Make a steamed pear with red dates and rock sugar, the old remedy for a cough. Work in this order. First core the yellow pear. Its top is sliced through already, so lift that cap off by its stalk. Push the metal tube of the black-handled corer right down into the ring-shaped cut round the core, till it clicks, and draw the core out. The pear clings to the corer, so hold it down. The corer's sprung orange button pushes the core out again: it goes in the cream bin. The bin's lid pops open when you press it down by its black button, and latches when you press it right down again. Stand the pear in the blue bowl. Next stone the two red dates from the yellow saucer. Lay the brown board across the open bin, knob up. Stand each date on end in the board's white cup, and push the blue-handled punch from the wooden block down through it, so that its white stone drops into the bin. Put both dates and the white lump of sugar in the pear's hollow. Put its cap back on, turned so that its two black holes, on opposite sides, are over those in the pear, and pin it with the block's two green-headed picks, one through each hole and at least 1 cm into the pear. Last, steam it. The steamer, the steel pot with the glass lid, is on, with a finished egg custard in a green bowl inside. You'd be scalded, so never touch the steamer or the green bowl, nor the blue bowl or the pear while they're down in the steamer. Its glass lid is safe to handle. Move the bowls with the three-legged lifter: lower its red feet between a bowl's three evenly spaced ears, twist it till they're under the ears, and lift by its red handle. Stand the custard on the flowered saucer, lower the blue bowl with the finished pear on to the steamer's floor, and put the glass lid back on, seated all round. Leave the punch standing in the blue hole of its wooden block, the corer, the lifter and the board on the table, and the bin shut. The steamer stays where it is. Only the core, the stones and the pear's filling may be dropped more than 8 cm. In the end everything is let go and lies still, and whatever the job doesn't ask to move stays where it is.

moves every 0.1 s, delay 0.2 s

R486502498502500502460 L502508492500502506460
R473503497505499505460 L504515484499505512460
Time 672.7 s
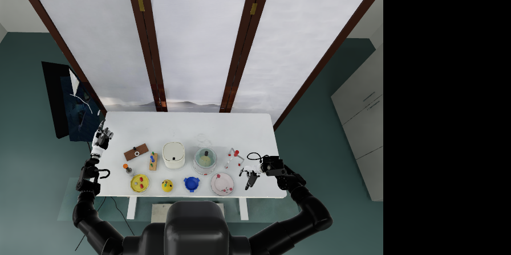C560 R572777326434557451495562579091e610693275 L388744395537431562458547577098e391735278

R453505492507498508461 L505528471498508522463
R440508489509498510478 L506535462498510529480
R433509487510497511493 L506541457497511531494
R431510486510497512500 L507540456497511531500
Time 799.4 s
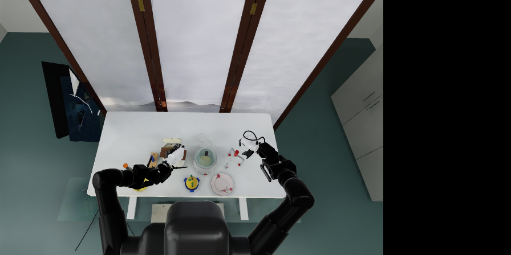C560 R572768369451587490480500598042e593681289 L478778373470571564595517525014e421698307

L500488501
L500476503
L491473503501498500490
L481478501501496500490e492479492
L459489499500491500490e483483489
L443495498501489500490
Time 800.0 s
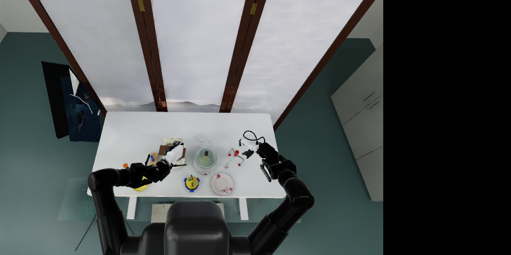C560 R572768369451587490480500598042e593681289 L475771374469571564595517527014e418693305

L432500497500487501490
L430500499500486501490
L430506503500485500490
L432512505500484500490
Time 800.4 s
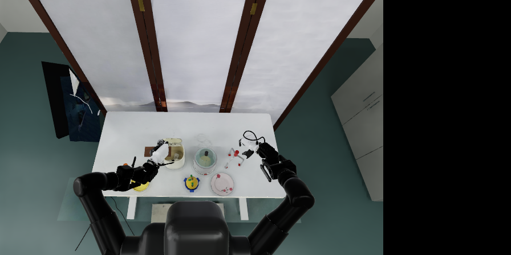C560 R572768369451587490480500598042e593681289 L452769373459571558589518541014e409689299

L440529511500484500490
L450542518500484500490
L463555521499485500490
L473559523499486500490
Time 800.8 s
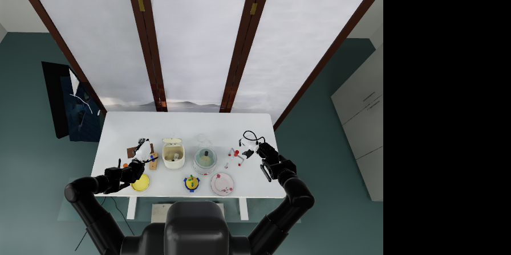C560 R572768369451587490480500598042e593681289 L426776377447570548578517561014e403694297

L479556521499489500490
L482550519499490500490e519553506
L489538512499493500490e514542501
L494529504500496500490
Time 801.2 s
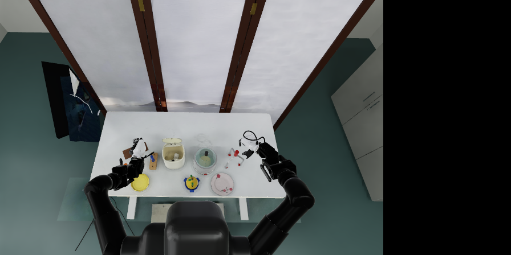C560 R572768369451587490480500598042e593681289 L414798386439571537565517574014e409713303

L498520502
L500518500
L501510499
L501505498
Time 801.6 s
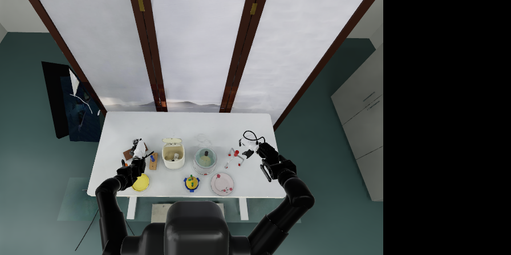C560 R572768369451587490480500598042e593681289 L411809389437570533561517578014e414725303

hold
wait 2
L500500500500500500527
L500500500499500500527
L500500500499500500516
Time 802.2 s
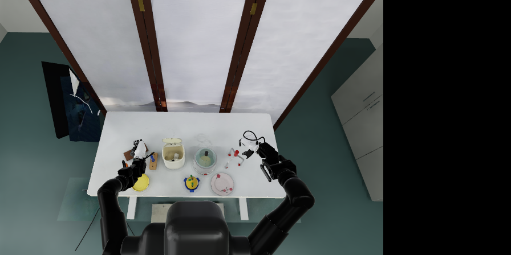C560 R572768369451587490480500598042e593681289 L412810389437571533561517578015e415727303

L499499500500500501506
hold
hold
hold
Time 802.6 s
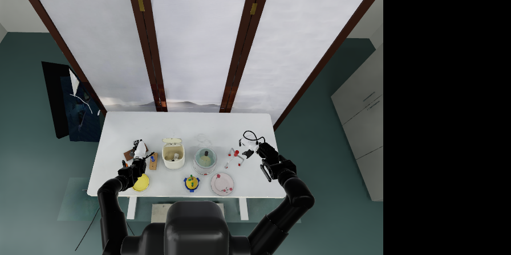C560 R572768369451587490480500598042e593681289 L412811388437571533561518578030e415727303

L497490506
L494480512
L503468511498496494500
L515463505496493489500
L529453503494491484500
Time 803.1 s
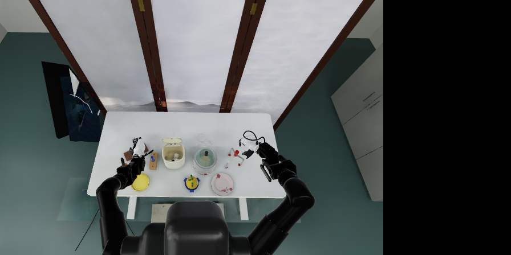C560 R572768369451587490480500598042e593681289 L411806391438572531560518578030e414723303

L535448500492488480500
L539443501492488479500
L539444500492488480500
L540446500492487480500
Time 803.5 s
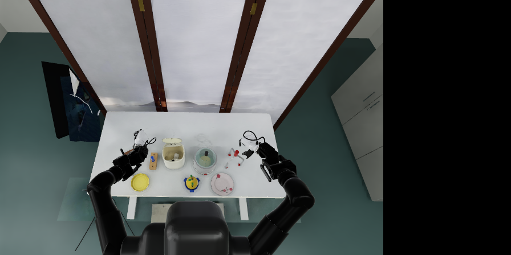C560 R572768369451587490480500598042e593681289 L422788390454588514551514585030e412708304

L542448500492487479500
L548454499492488478500
L553460498492487478500
L558471497491487479500
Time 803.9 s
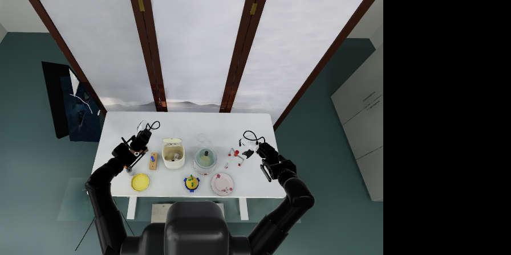C560 R572768369451587490480500598042e593681289 L439768389481598495537512592030e416698305

L561477497491488479500
L556485496492490482500
L550488497494491485500
L536493496495493489500
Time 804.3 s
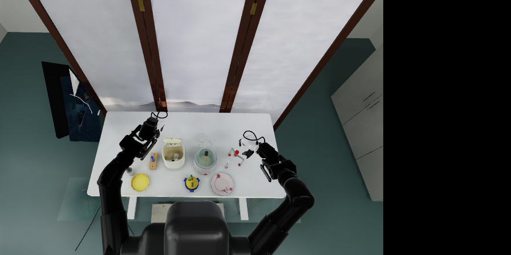C560 R572768369451587490480500598042e593681289 L462757388514597481523515596030e426697308

L524495496497496492500
L511497499499498496500e506494499
L504499500e504494499
L498498501
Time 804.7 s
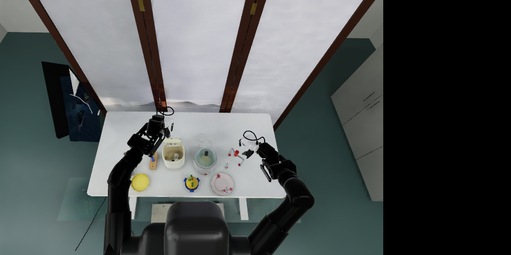C560 R572768369451587490480500598042e593681289 L475754386530593477517518597030e434698309

hold
hold
hold
hold
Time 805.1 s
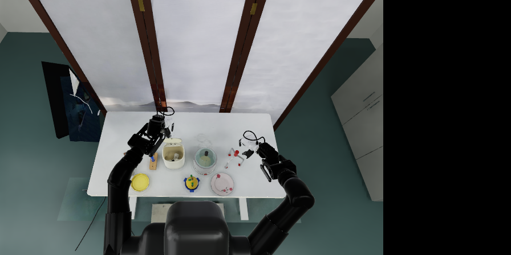C560 R572768369451587490480500598042e593681289 L476754386530593478517518597030e434696309

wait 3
L500500500500500500466
L500500500500500500466
L500500500500500500492
hold
hold
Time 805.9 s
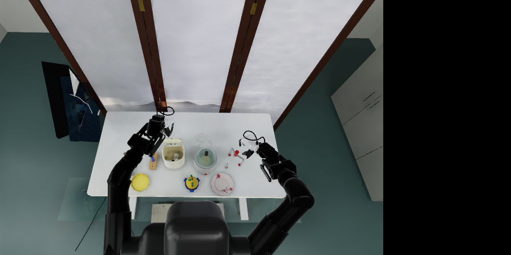C560 R572768369451587490480500598042e593681289 L476754386530593478517518597000e434696309

hold
L500511501
L500521502
L500525494
L500522488
L500514483
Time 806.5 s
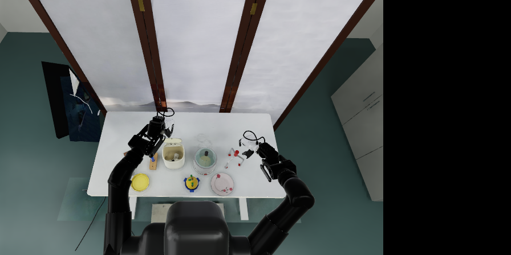C560 R572768369451587490480500598042e593681289 L476757387531593478517517597000e434698309

L499510480
L500508478e484490495
L500508478e487488495
L498508482
